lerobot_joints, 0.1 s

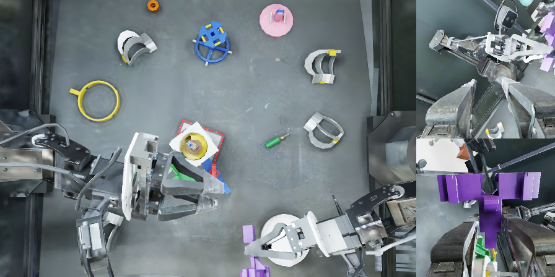R joints 18 -19 49 -21 -15 -47, -155 -69 241, -40 86 -30, 26 43 87, 26. L joints -1 -15 36 34 -23 20, -57 0 342, -25 -97 -5, -60 19 -78, 30. Camera -4 6 721, 6 0 -100, 0 -100 0
{"right_j1.pos": 18.4, "right_j2.pos": -19.0, "right_j3.pos": 49.3, "right_j4.pos": -20.8, "right_j5.pos": -15.0, "right_j6.pos": -47.1, "right_grip.pos": 43, "left_j1.pos": -1.2, "left_j2.pos": -14.5, "left_j3.pos": 36.3, "left_j4.pos": 34.1, "left_j5.pos": -23.3, "left_j6.pos": 20.0, "left_grip.pos": 50}

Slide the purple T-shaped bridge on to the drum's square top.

{"right_j1.pos": 13.7, "right_j2.pos": -18.1, "right_j3.pos": 52.4, "right_j4.pos": -24.9, "right_j5.pos": -28.7, "right_j6.pos": -55.5, "right_grip.pos": 0, "left_j1.pos": 1.0, "left_j2.pos": -8.5, "left_j3.pos": 37.5, "left_j4.pos": 37.4, "left_j5.pos": -33.4, "left_j6.pos": 32.6, "left_grip.pos": 48}
